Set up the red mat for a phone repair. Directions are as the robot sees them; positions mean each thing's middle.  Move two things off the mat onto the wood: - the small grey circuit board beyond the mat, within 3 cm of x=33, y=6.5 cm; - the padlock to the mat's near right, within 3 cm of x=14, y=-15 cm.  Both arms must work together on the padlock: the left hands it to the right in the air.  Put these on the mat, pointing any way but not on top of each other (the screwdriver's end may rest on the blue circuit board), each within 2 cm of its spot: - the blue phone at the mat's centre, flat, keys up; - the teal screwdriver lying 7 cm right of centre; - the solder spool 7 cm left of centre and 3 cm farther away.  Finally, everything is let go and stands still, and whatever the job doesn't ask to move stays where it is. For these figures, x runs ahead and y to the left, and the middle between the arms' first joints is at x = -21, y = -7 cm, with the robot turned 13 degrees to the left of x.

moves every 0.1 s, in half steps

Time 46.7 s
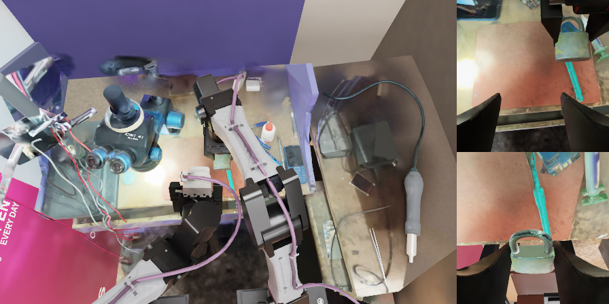C566 R494698340500599515600500499042 L476690317500538592600504498065

R539480490500484506490 L466446492493498486500
R553490481496478502490 L470442492495500486500
R564502472492472500490 L457452481486500493500
R574514466488468497490 L447450475484500495500
R562512472490472499490 L465450486491502491500
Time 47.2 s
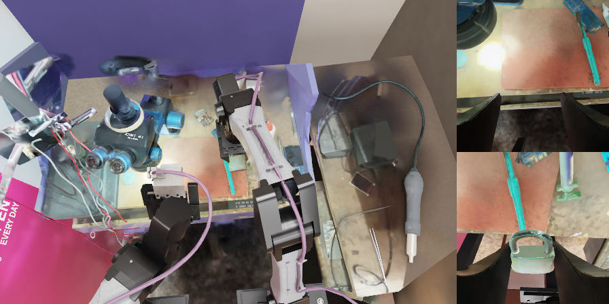C566 R504697338498599512599501511042 L465682311498547588600501502065

R562512472490470499490 L467448486490502493514
R564512470490468499490 L459450477486504497514
R574516468488464499490 L449442475486504497508
R560512474490470499490 L467446486492504496500
R543536477492476500490 L473450488488506497500
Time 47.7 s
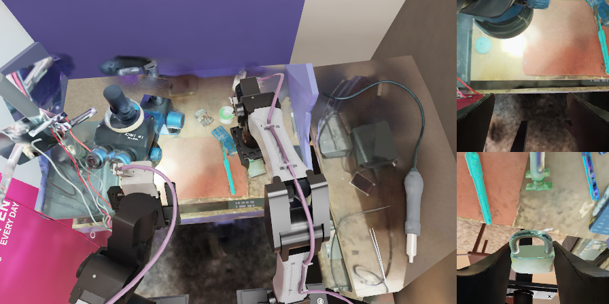C566 R516700334498600506596500527042 L454674305496556583600500505079

R531560478492480500490 L467458484480506499500
R531580478490484499490 L457452485478506501500
R527568480490488499490 L472458494486508499500
R521564479488492497490 L474456492486510499500
R515566481488496497490 L465448484484508499500
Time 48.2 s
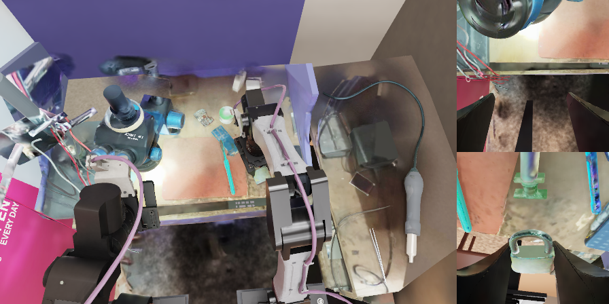C566 R519710333498600504594500534042 L444667300495567574600501507079

R513570481488498495490 L455434481484506499500
R513558479488498495490 L470448492492508498500
R511542479490498497490 L476454495492512498500
R511530483492498498490 L477462489490510497500
R511526485492498498490 L473460490490510499500
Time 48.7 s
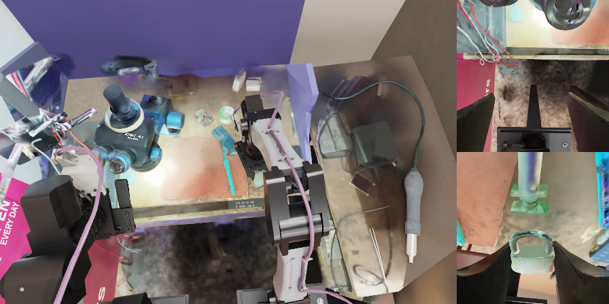C566 R519715332499600502594501534042 L437658295494573568600500508079

R511524483492498498490 L478464495494510500500
R511524485492500498490 L482468497496510500500
R511524485492500498490 L488476501496508500500
R511524485492498498490 L490480501496506498500
R511524485492498498490 L490482501496506498500
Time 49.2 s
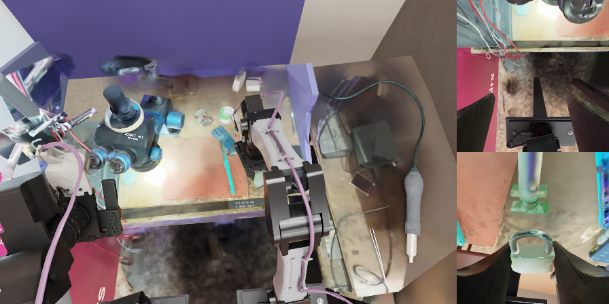C566 R519715332499600502594501534042 L433653292496577564600501506079

R511524485492498498490 L488482499
R511524485492500498490 L488482499496504498500
R511524485492500498490 L490482499
R509522485494498498490 L490484501
R509518487 L494488504
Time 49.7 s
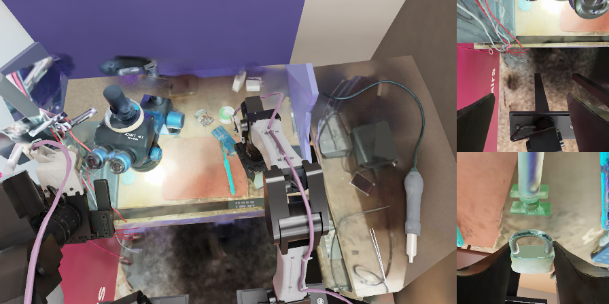C566 R519716332499600501594501535042 L430652291496578562600500506079

R509516489 L498492506
R509514491 L498492508
R509514491 L498494506
R509514491 L498494506
R509514491 L498494506
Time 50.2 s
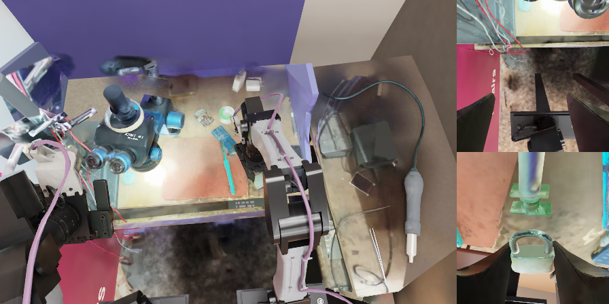C566 R520716331499600501594501535042 L430651291497578562600501505079

R509514491 L498494506
R508510492 L498494506
R506506496 L498494506
R504506498 L498494506
R504506498 L500496506
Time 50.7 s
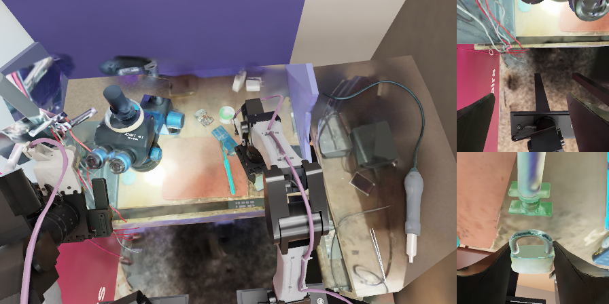C566 R520717331499600500593501536042 L430651292497578562600500505079

R504506498
R504504498
R504504498
R504504498
R502502498
R502502498
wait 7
R502508500
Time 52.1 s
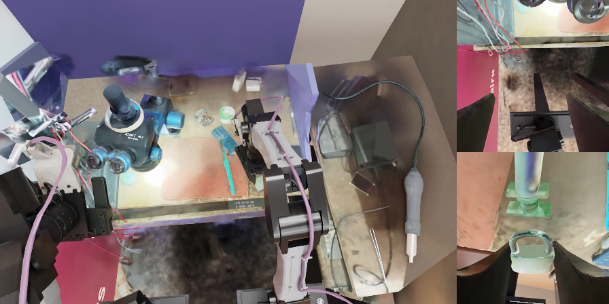C566 R520718331500600500593501536042 L430651292498578562600499504079

R502516498498502500490
R502514498498502500515
R500506498498502500515
R500500502500502502513
hold
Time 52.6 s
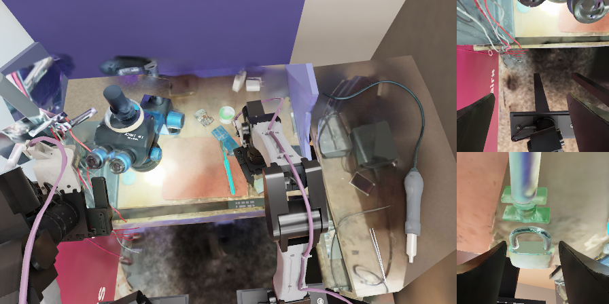C566 R521719330500600499594501535056 L430651292498578562600499504079

hold
R496500502
R493456510506500502500
R493412520512500503500
R500376528524506501500
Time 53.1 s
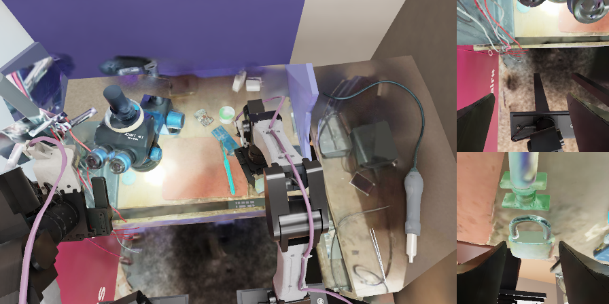C566 R521716329500600496594501535056 L430651292498578562600499504079

R508352541540512498500
R518388531548518497460
R527438518548524497460
R532474504542526497462
R532486494536528496483
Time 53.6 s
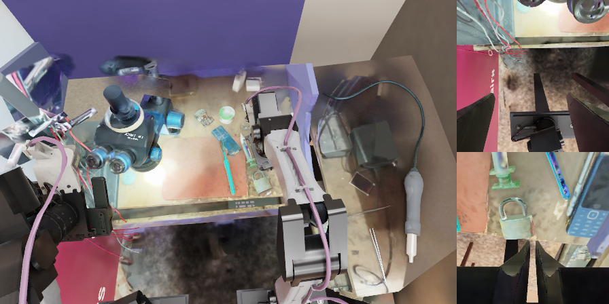C566 R525702334502597525597491524003 L430651292498578562600499504079

R530478502540526496495
R530470506544528497500
R530468506546528497500
R530470504544528497500
R532472504544528497500
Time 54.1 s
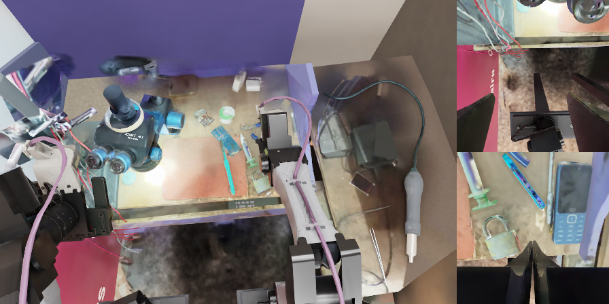C566 R531701335510584553599485506000 L430651292498578562600499504079

R534474504544528497500
R534474502544528497500
R534474502544528499500
R534474502544528499500
R534476502544528499500
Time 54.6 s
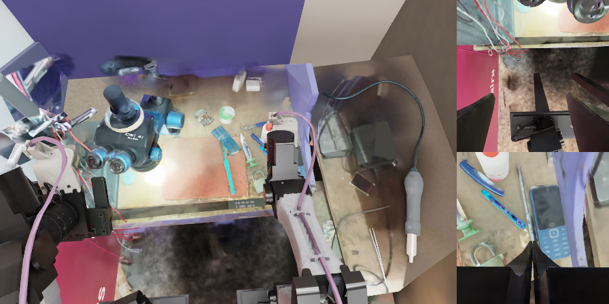C566 R536698338521563575598484487000 L430651292498578562600499504079

R536494506538528498500
R537512510534528498500
R532522526524522497500
R524532534512516499500
R518528537508510498500
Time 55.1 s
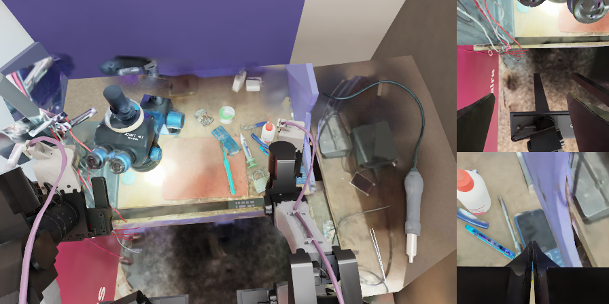C566 R541702344531546583595486472000 L430651292498578562600499504079

R512516537508506500500
R508504535508504500500
R504494526508504500500
R502486526508502500500
R502484526508502500500
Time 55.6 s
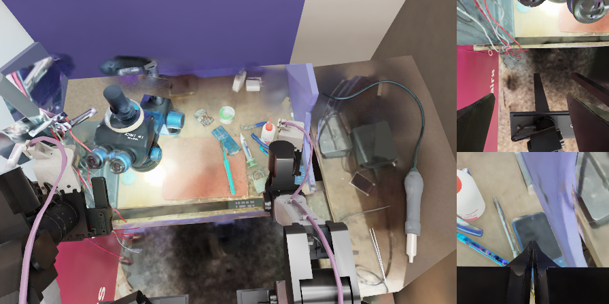C566 R542708346533546582594485471000 L430651292498578562600499504079

R500488528508502500500
R500488530508500500500
R500488530508500500500
R500486528508500500500
R498484528508500500500
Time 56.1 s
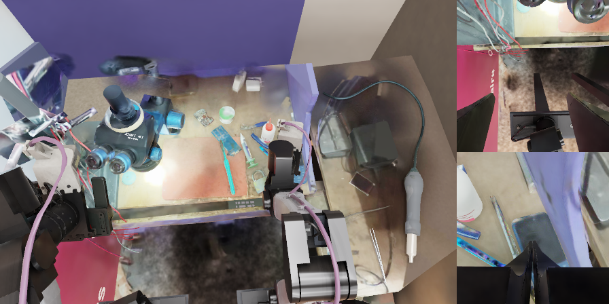C566 R543711348533547582594485470000 L430651292498578562600499504079

R498478526508500500500
R499474524510500501500
R499472524510500501500
R499474522508500500500
R499474522508500500500
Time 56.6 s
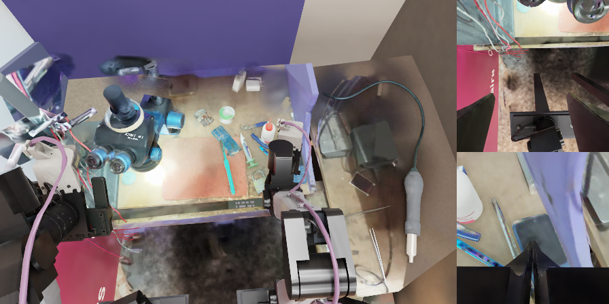C566 R543711348533547582594485470000 L430651292498578562600499504079

R499474522508500500500
R499476520508500500500
R499476520508500500500
R499476520508500500500
R499476520508500500500
R499476520508500500500
R499480516506500500500
R499486512
R500492506
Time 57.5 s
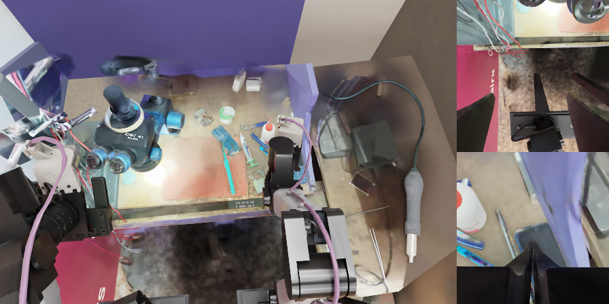C566 R543709351533545583594486470000 L430651292498578562600499504079

R500494504
R500496502
R500496502
R500496502
R500496502
R500496502
R500496502
R500496502
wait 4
R496504528
R495508554502498502500
R494530562
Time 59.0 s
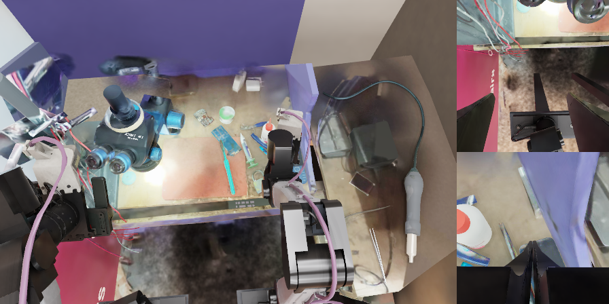C566 R542708357533543584594487470000 L430651292498578562600499504079

R493550554
R495568520494498502500
R497580490490498501500
R497562480490498501500
R498532464494498502500
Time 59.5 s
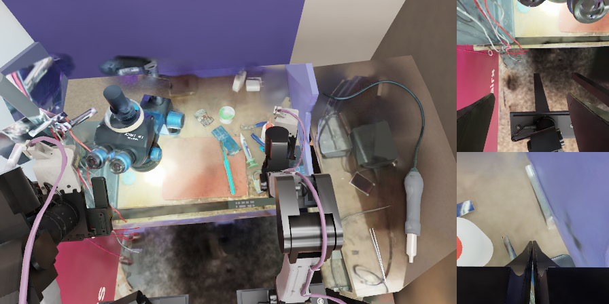C566 R542717362533544584594487470000 L430651292498578562600499504079

R501504450500498502500
R502502438
R502506432
R502510434
R502512432
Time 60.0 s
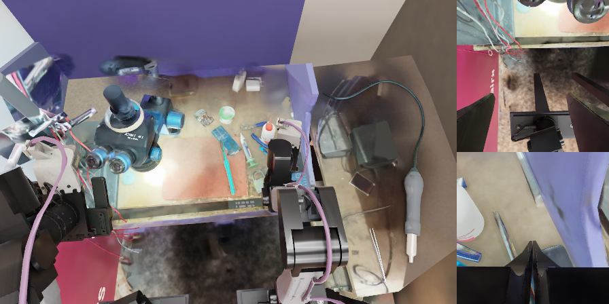C566 R543716353533542585594488469000 L430651292498578562600499504079

R502516430
R502518428494498500500
R502520432494498500500
R502522434492496500500
R496484468494498502500
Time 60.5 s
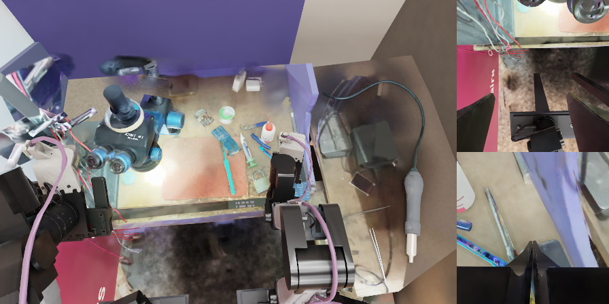C566 R544715345533541585594488469000 L430651292498578562600499504079

R488448501498498502500
R487428481494486506500
R493416455493478512500
R490434429489470515500
R486462427489466515500
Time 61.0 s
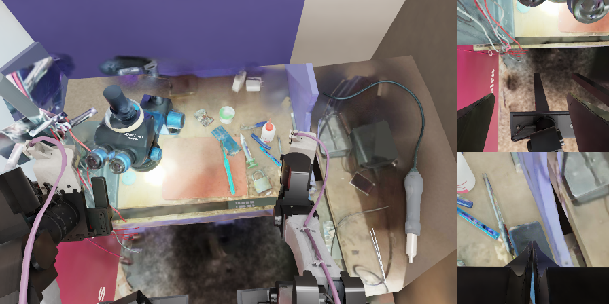C566 R546703335528551582596488474000 L430651292498578562600499504079

R478490427485464515500
R483514421481462517540
R487530415481460517540
R489536417481460517526
R477530445487466513500
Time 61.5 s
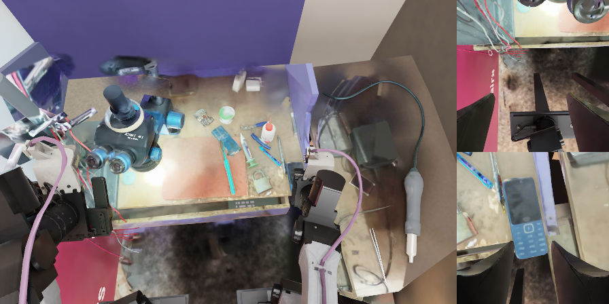C566 R549701319510563577599496491040 L430651292498578562600499504079

R476538462491468511500
R480550467489472511500
R486560461485476511500
R482558463485478511500
R482552467489480511500
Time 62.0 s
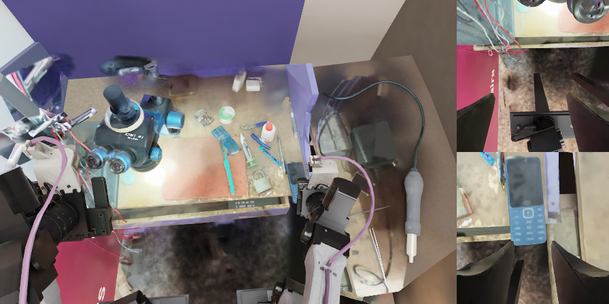C566 R551706314499566575600500501040 L430651292498578562600499504079

R480542473491482509500
R479540481494486508530
R479538489496488506530
R482538493496492506517
R484536495498494506500
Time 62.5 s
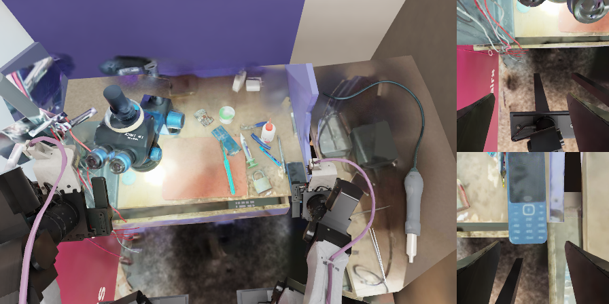C566 R551709314496566575600500505070 L430651292498578562600499504079

R484536495498494506500
R481534489496494506500
R479530485496494506500
R481524485496494506500
R481524487496494506500
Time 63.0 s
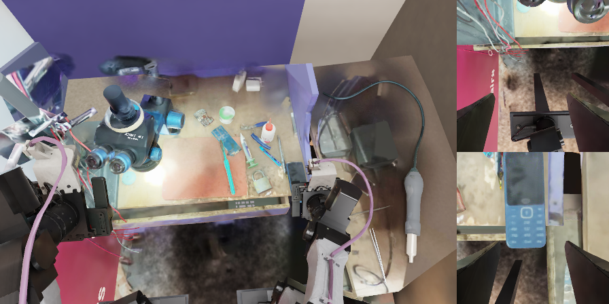C566 R551711315496566575600500505070 L430651292498578562600499504079

R481522487496494506500
R481522487496494506500
R481520487496494506500
R481520487496494506500
R481520487496494506500
R481520487496494506500
R481520487496494506500
R485520487496496506500
R489514491
R494506496
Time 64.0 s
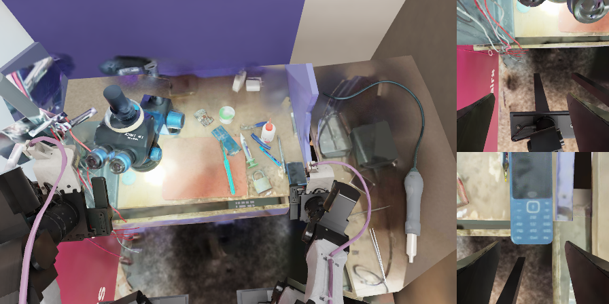C566 R550713314493567574600503507070 L430651292498578562600499504079

R496504498
R496504498
R496504498
R496504498
R496504498
R496504498
R496504498
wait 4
R500512508
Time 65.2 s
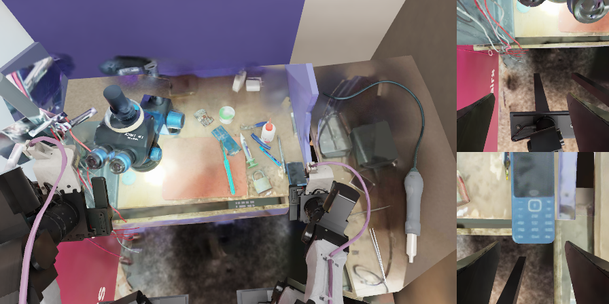C566 R550713314493567574600503507070 L430651292498578562600499504079

R499524516502502500500
R497530514
R498530508
R502518502496506502460
R504510498496506500460
